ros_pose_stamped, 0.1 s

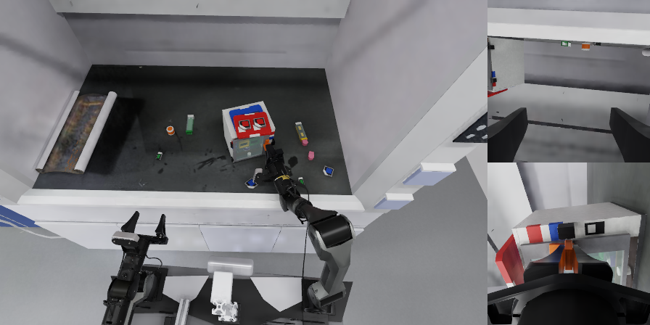R 475 -107 104, 94 34 -1, -4 10 -99, 9. L 187 282 90, 99 -8 -7, 7 100 -7, 86. Camera -86 -37 940, 51 2 -86, 6 -100 1
right_pose: {position: {x: 0.4751, y: -0.1075, z: 0.1039}, orientation: {x: -0.558, y: 0.438, z: -0.373, w: 0.598}}
right_gripper: {position: 0.0090}
left_pose: {position: {x: 0.1866, y: 0.2825, z: 0.0901}, orientation: {x: 0.004, y: 0.733, z: -0.049, w: 0.678}}
left_gripper: {position: 0.0858}

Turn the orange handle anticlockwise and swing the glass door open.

right_pose: {position: {x: 0.4738, y: -0.1066, z: 0.1027}, orientation: {x: -0.582, y: 0.407, z: -0.407, w: 0.574}}
right_gripper: {position: 0.0071}
left_pose: {position: {x: 0.1867, y: 0.2824, z: 0.0900}, orientation: {x: 0.004, y: 0.733, z: -0.049, w: 0.678}}
